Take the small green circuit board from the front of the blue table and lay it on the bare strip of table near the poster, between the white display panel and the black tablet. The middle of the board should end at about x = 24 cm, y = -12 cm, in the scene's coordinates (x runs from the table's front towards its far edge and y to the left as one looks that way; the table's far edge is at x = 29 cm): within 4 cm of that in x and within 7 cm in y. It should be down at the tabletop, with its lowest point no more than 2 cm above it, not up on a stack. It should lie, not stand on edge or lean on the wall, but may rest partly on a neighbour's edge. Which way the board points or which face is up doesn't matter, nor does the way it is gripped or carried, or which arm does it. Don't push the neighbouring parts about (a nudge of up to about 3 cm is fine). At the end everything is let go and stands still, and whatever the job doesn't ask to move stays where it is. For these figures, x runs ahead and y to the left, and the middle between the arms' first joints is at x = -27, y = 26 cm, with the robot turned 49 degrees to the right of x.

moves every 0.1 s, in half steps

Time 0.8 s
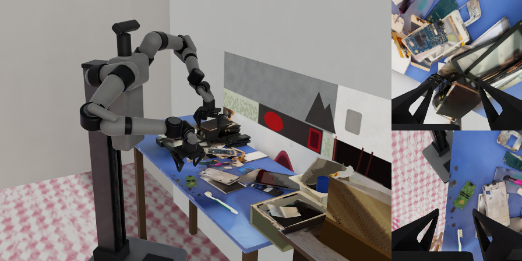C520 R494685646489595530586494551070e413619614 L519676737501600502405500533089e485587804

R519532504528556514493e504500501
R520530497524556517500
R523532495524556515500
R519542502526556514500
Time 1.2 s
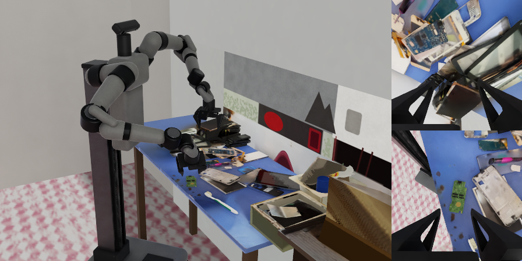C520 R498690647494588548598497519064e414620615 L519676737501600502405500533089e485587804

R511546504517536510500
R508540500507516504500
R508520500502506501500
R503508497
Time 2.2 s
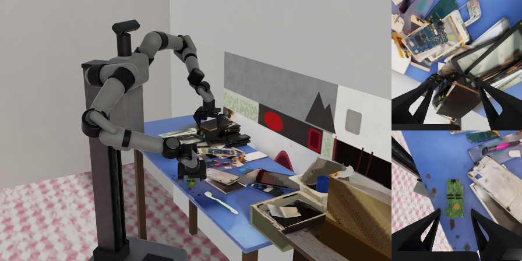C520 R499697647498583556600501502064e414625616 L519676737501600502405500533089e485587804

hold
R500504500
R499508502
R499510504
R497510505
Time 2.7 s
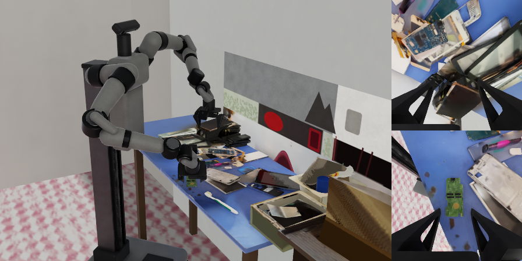C520 R499698647498584555600501501064e414626617 L519676737501600502405500533089e485587804

R496512507
R496512507
R496512507
R497512507
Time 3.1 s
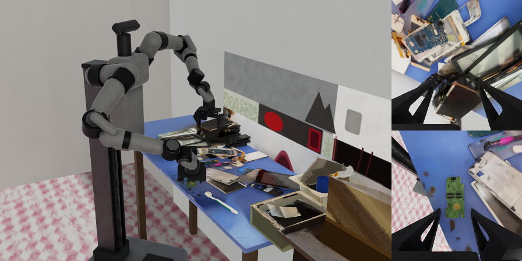C520 R499700647498584555600501501064e414627617 L519676737501600502405500533089e485587804

R497514505
R497510507
R497504507
R499502506
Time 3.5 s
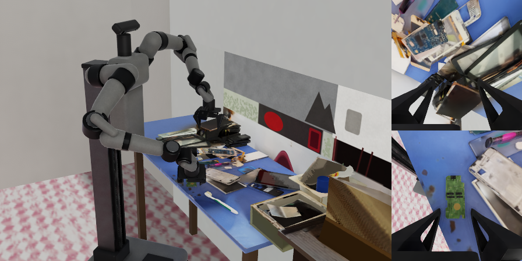C520 R499701647498584555600502500064e414627617 L519676737501600502405500533089e485587804

R499502506
R499500506
R497500507
R499500504
hold
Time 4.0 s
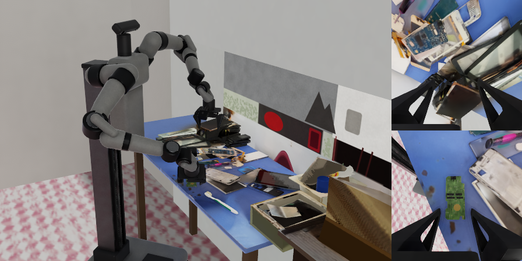C520 R499701647498584555600501501064e414628617 L519676737501600502405500533089e485587804

hold
hold
R499500502500500500468
R499500502500500500468
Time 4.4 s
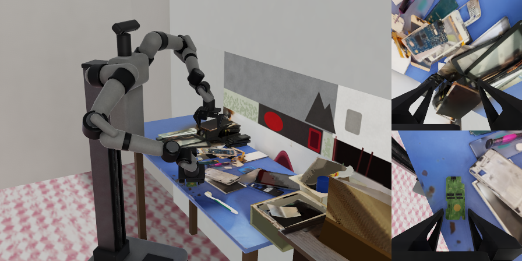C520 R499701647498583555600501501046e414628617 L519676737501600502405500533089e485587804

R500500500500500500481
R500500500500500500492
R500500500500500500492
R500500500500500500492
R500492500
R500484500
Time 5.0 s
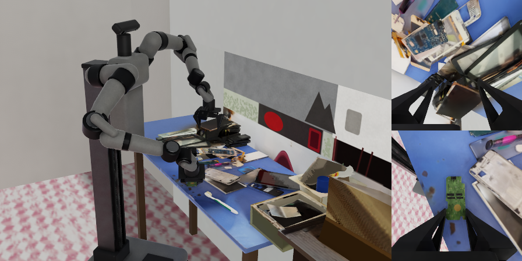C520 R499701648498583555600501501041e414628617 L519676737501600502405500533089e485587804

R502474500
R501468496
R503464493
R504468493
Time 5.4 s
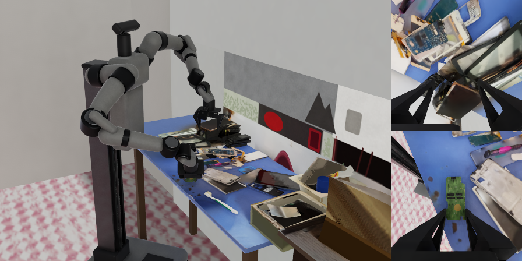C520 R498697649498583556600501502041e413624616 L519676737501600502405500533089e485587804

R506468492
R504466493
R504466493
R506478490
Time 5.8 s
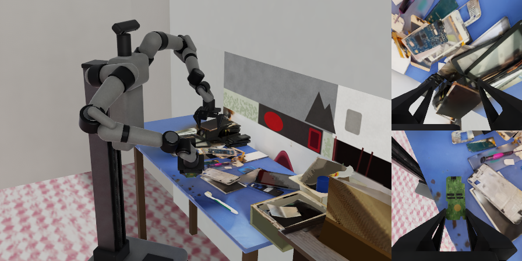C520 R498692649498583556600501502041e412621615 L519676737501600502405500533089e485587804

R504488493
R503494495
R503494495
R503494495
R503494495
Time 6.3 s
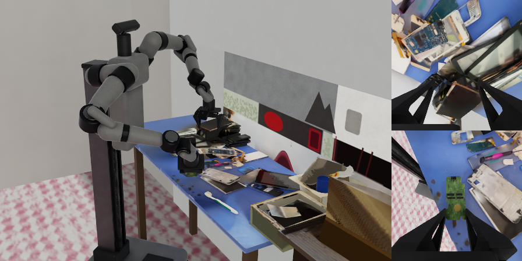C520 R498691649498583556600501502041e412621615 L519676737501600502405500533089e485587804

R503494495
R501494498
hold
hold
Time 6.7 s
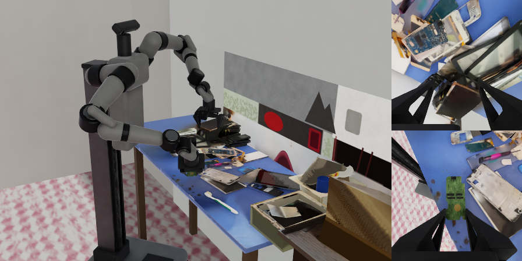C520 R499691648498583556600501501041e413621615 L519676737501600502405500533089e485587804

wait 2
R521492511500506500490
R540486523500512500490
R573480547501524498490
R590482561501532498490
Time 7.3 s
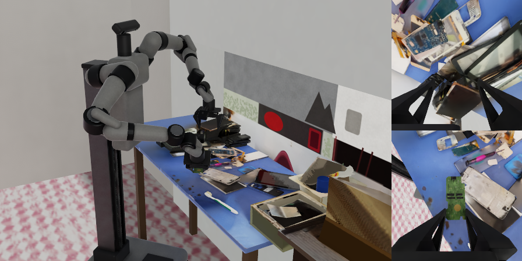C520 R507688652504584555599503488041e417624616 L519676737501600502405500533089e485587804

R607488571501544496490
R616490574501552494490
R616494575501556494490
R616498575499558494490
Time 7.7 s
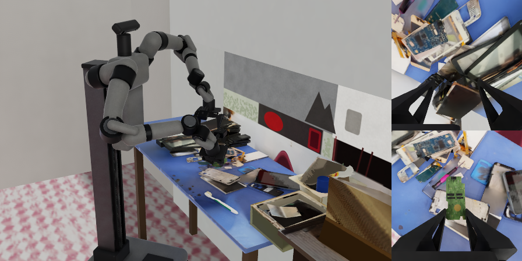C520 R529687665525584549587502451041e430636625 L519676737501600502405500533089e485587804

R618498573499560496490
R616498575501560496490
R617496577501558496490
R615498580501554496490
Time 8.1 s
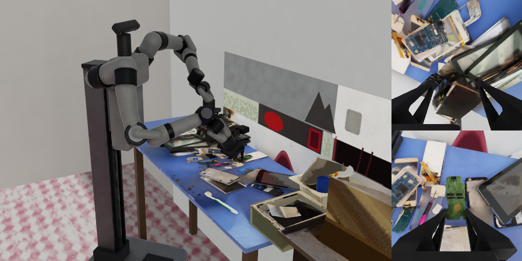C520 R551687677544584533559501419041e449646645 L519676737501600502405500533089e485587804

R611504581501546498490
R609508579501540498490
R591530565500526500490
R574548561501510498490
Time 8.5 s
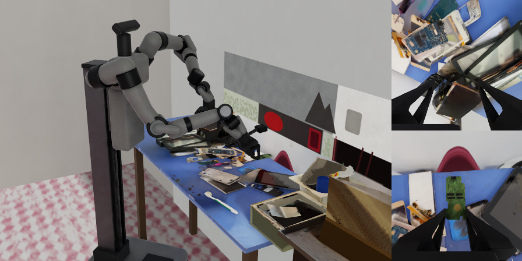C520 R569691689550584523539502408041e464646668 L519676737501600502405500533089e485587804

R545552535
R524544513
R513522503
R509510502
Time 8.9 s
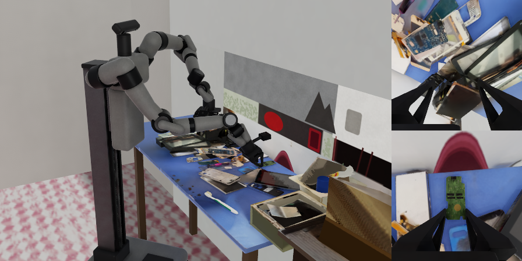C520 R574701693550584523538503408041e468643674 L519676737501600502405500533089e485587804

R508504498
R506504499
R503502497
R504500499
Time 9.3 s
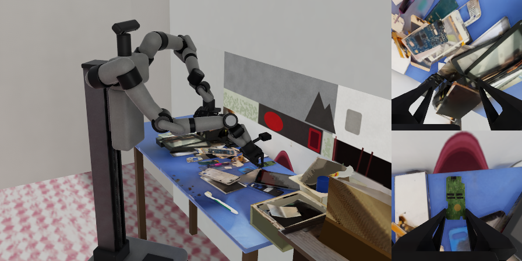C520 R574701693550583523538503408041e469643675 L519676737501600502405500533089e485587804

R503500497
R504500499
R504500499
hold
hold
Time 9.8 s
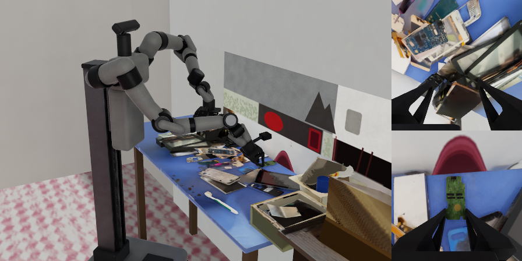C520 R575701693551583522538501407041e469643675 L519676737501600502405500533089e485587804

hold
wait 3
R500500500500500500516
R500500500500500500516
R500496500500500500513
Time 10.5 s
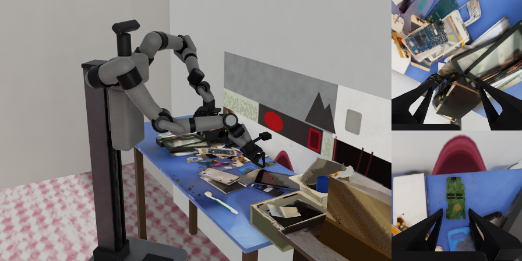C520 R575701693551583522538501407055e469643675 L519676737501600502405500533089e485587804

R500492500
R495472497
R491452496
R475438491
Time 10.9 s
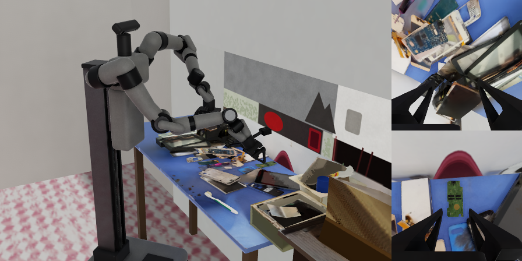C520 R575695692553583520537499407056e468643674 L519676737501600502405500533089e485587804

R458436487
R458448485
R460470487
R472494494503498505500
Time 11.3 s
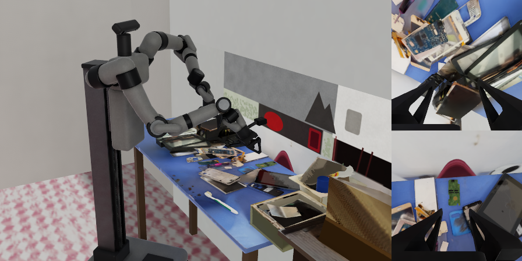C520 R569683689553582520537498407056e464646668 L519676737501600502405500533089e485587804

R484504502
R490506509
R492506508
R491506506
R491506506
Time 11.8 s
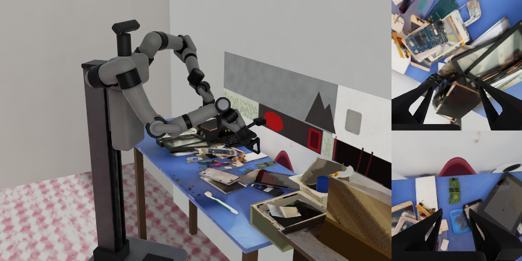C520 R568683689553583521537499407056e463646667 L519676737501600502405500533089e485587804

R493504504
R497500503
hold
hold
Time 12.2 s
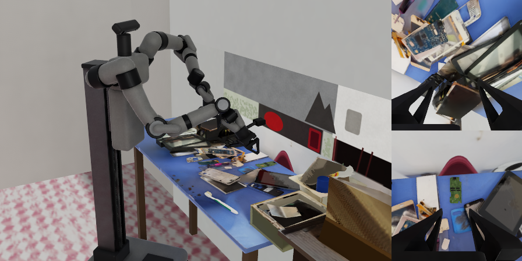C520 R567683689552583522538501407056e463647667 L519676737501600502405500533089e485587804

hold
hold
hold
hold
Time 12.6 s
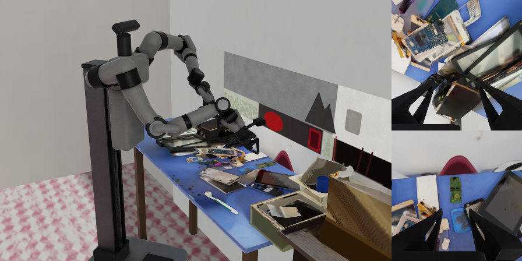C520 R567683689552583522538501407056e463647667 L519676737501600502405500533089e485587804

hold
hold
hold
hold
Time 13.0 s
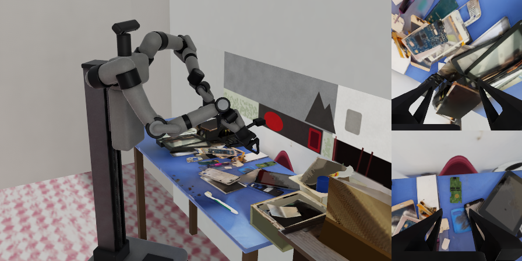C520 R567683689552583522538501407056e463647667 L519676737501600502405500533089e485587804

hold
hold
hold
hold
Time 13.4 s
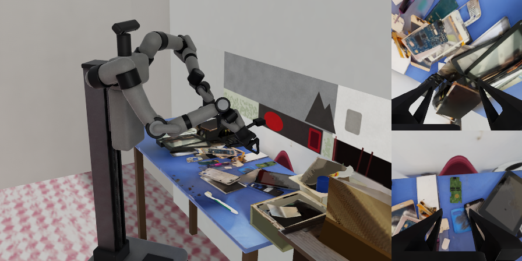C520 R567683689552583522538501407056e463647667 L519676737501600502405500533089e485587804

done
